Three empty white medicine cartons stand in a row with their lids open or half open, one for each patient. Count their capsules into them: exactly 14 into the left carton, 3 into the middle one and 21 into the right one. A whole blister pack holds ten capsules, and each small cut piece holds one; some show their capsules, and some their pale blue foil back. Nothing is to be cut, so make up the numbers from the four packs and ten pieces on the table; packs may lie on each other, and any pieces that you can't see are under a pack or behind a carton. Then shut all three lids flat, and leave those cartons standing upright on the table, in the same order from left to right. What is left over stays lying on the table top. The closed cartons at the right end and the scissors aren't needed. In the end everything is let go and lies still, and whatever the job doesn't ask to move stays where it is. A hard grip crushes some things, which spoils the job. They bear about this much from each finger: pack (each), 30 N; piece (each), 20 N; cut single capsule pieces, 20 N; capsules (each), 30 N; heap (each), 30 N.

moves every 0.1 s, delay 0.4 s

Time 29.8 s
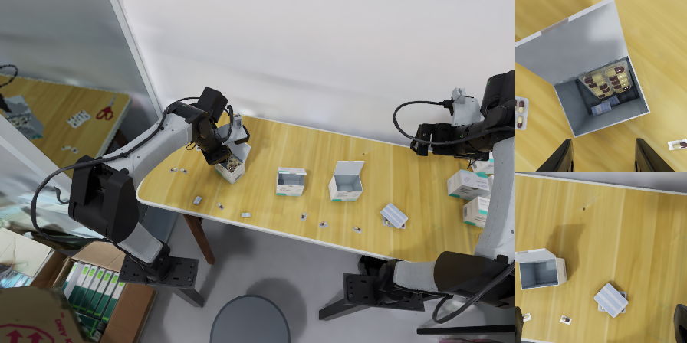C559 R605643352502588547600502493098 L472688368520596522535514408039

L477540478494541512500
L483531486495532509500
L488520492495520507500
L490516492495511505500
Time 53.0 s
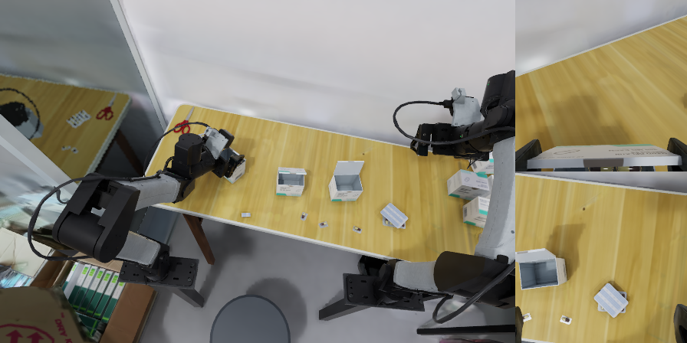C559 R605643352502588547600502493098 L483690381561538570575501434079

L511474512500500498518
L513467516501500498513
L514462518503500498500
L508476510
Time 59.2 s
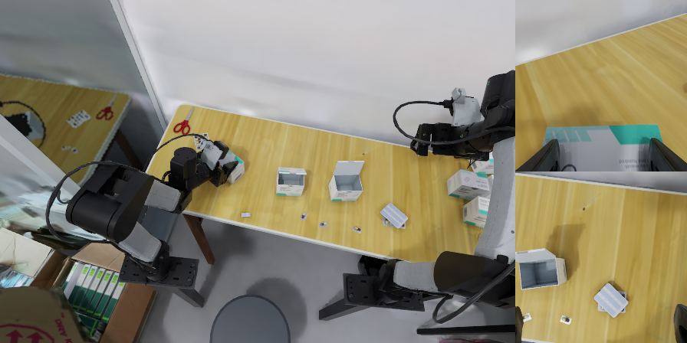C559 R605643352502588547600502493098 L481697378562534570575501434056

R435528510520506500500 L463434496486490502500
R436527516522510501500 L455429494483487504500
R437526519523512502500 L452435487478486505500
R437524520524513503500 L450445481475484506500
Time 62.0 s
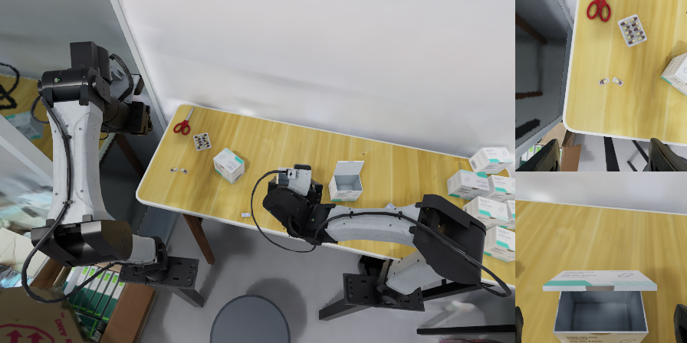C559 R528689355503543590600500497098 L429645365505589545600499493056

L500503499
L500503499
L500503499
L500502499
L501503499
L501502499
R500502504 L501503499
R500504508 L501502499
R501507515500501500500
R501511521
R502513522
R500510519
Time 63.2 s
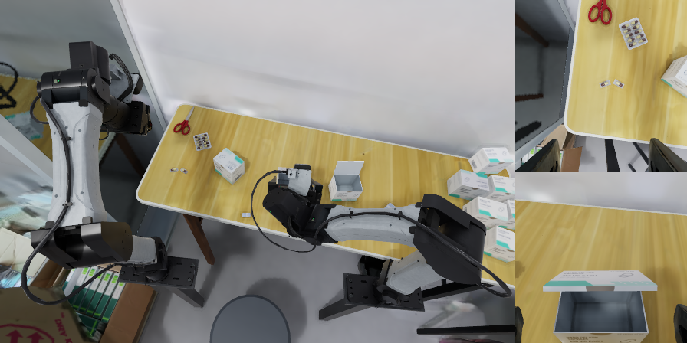C559 R527689355503542591600501497098 L429645365504589545600499493056

R498505512
R497503507
R498503505
R499504504
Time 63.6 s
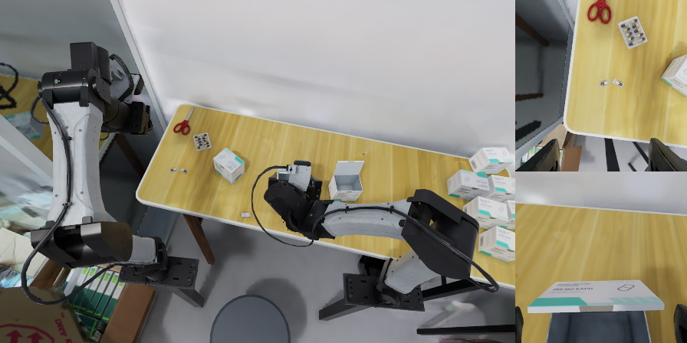C559 R528692361505542590600500494098 L429645365504589545600499493056

R500505504499500498495
R500505503499500498495
R500504503499500499490
R499500502499500500490
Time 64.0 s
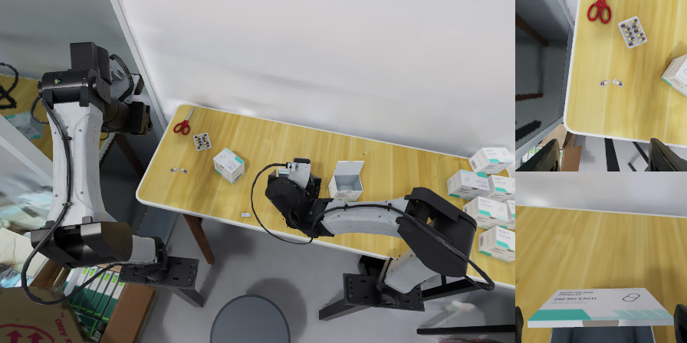C559 R528691362503542591600501496098 L429645365504589545600499493056

R499498502500500500490
R498498501500500500490
R498498501500500500490
R498498501500500501494
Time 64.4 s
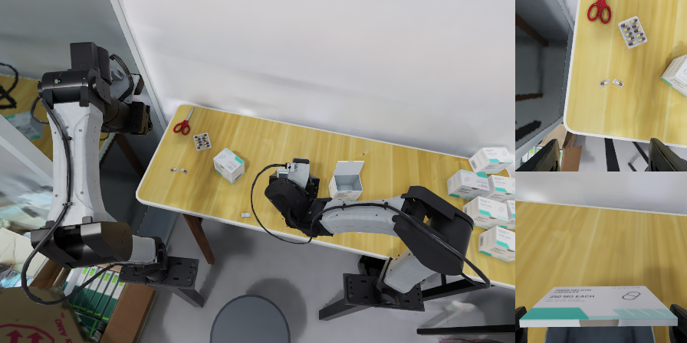C559 R528693362504543590600499496086 L429645365504589545600499493056

R499498501500500501495
R500498500500500500495
R500498501498500500505
R500497501496500501500
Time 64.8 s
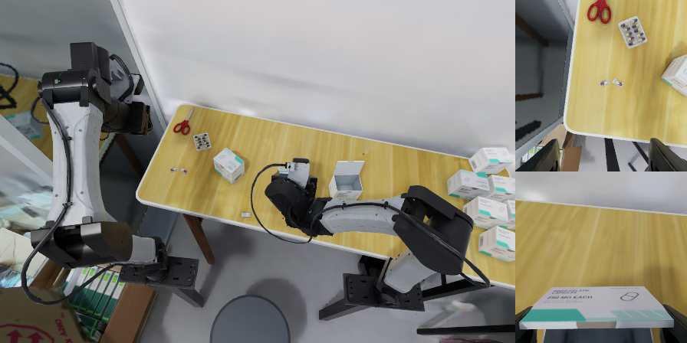C559 R528693362504543590600499496079 L429645365504589545600499493056

R500496502491501501500
R501496503487501501500
R502496502484501502500
R504498500482500501500
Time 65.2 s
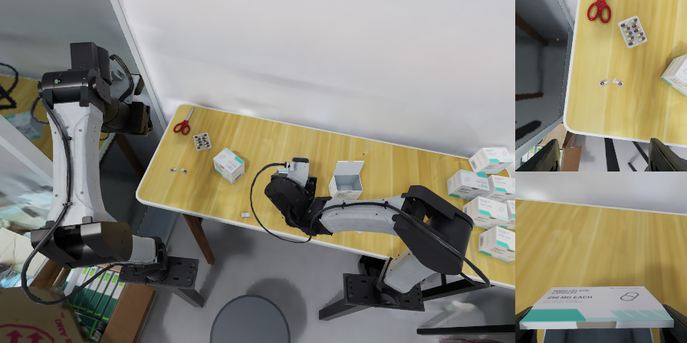C559 R527693363504545589600498496079 L429645365504589545600499493056

R505501498481500501500
R505501497480500500500
R504502497480500500500
R504504497479499500500
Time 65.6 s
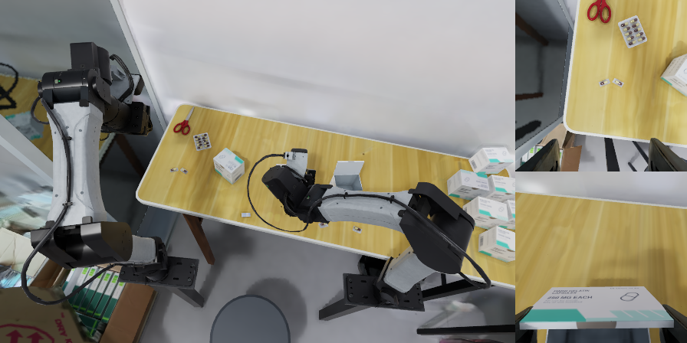C559 R527691366504556583600500495079 L429645365504589545600499493056

R504508496478499499500
R505510495477499499500
R504510494477499499500
R504510494477499499500
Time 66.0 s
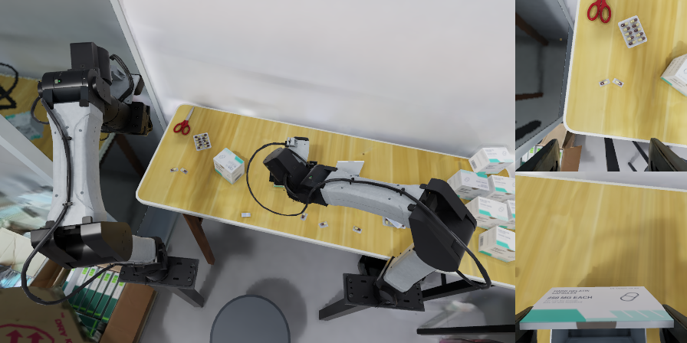C559 R527688368502569573600502495079 L429645365504589545600499493056

R504510494477499499500
R504510493477499499500
R504510492477499498500
R504509492477498498500
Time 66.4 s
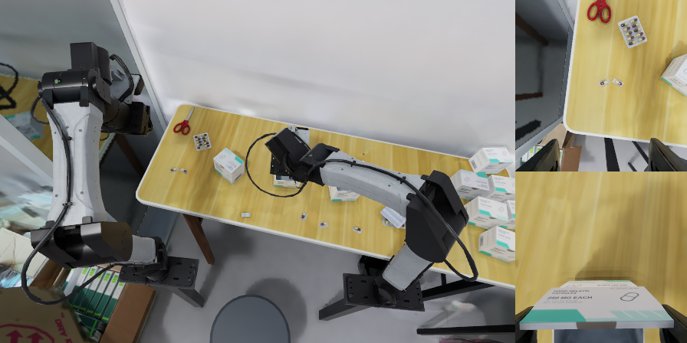C559 R527688370501581558600502495079 L429645365504589545600499493056

R504509491477498498500
R505509491476498498500
R505509490476498498500
R505509489476497499500
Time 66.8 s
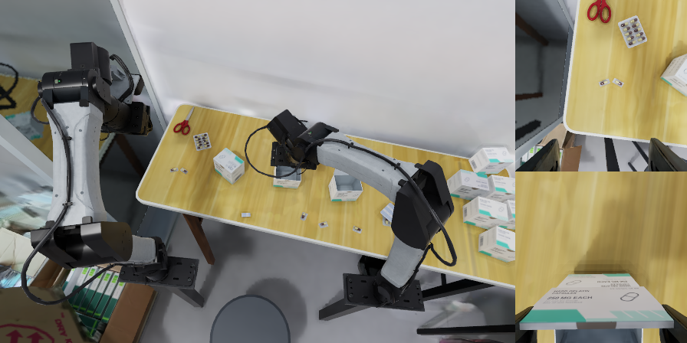C559 R527688372501590543600502493079 L429645365504589545600499493056

R505509487479497498500
R505508485482497498500
R505508484487497498500
R505507485490498498500
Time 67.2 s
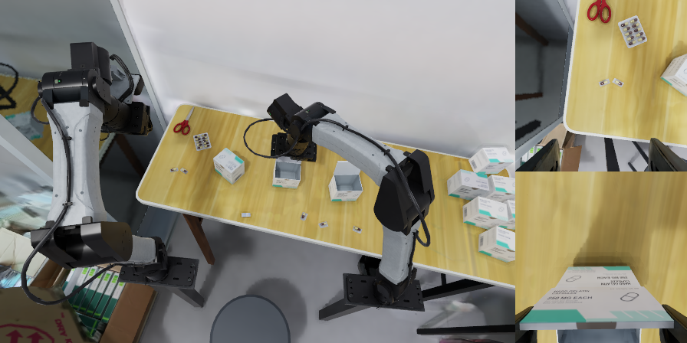C559 R527688375499597526600503493079 L429645365504589545600499493056

R504507486492498498500
R504506488494499498500
R503506490495499498500
R503506492496499498500
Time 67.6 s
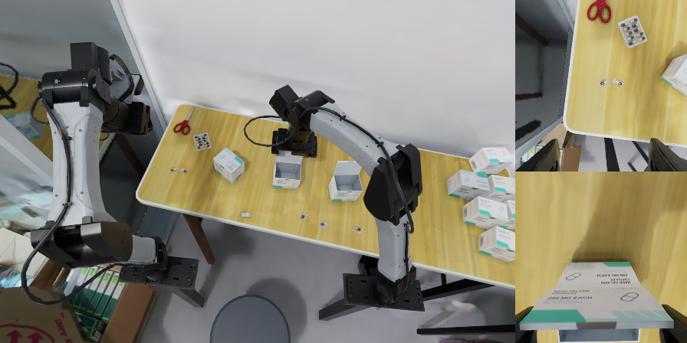C559 R527689375498599517600503493079 L429645365504589545600499493056

R503506494496499498519
R502505496497500498519
R502504498498500499512
hold
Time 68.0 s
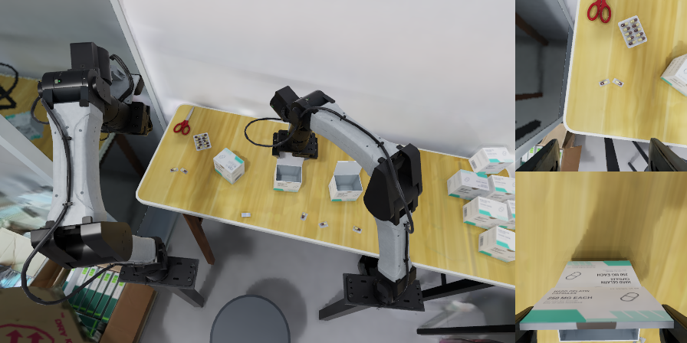C559 R528689373498599513600503494079 L429645365504589545600499493056

R499498502
R499498501
R499498501
R499498502
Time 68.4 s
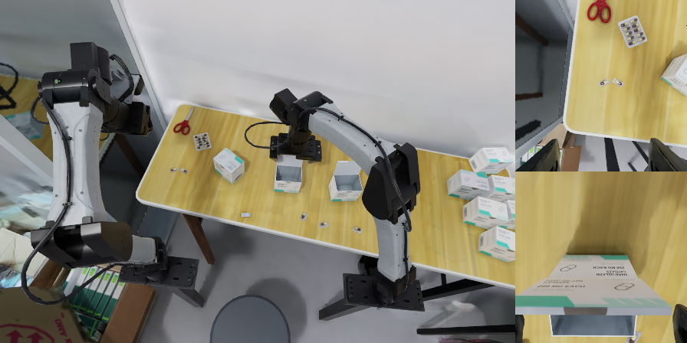C559 R528691372500600510600501494097 L429645365504589545600499493056

R499498502
R499498502
R500498501
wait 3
R499495498
R499491496
R495485489
R490479484
R477486471501499501460
R466495461501499501460
R457510452500499501462
R453524449499500500483
R450532450498500501491
